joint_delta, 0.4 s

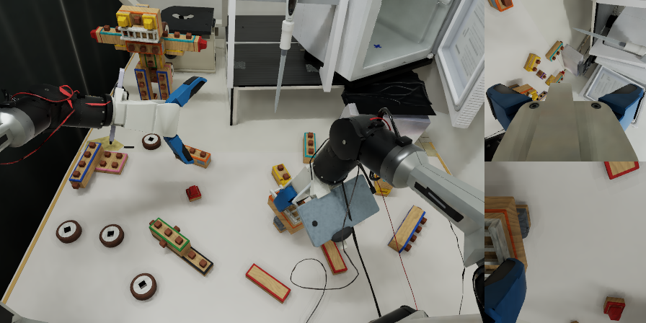R joints 20 75 -56 7 61 -52, 275 -158 104, 22 14 -97, -50 87 1, 29. L joints -4 97 -71 -66 56 118, 405 34 217, 39 -82 -43, 56 -16 81, 47. Camera -136 -16 705, 66 -5 -75, -3 -100 5

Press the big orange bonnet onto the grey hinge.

R493511511507487484471 L500500500500500500501
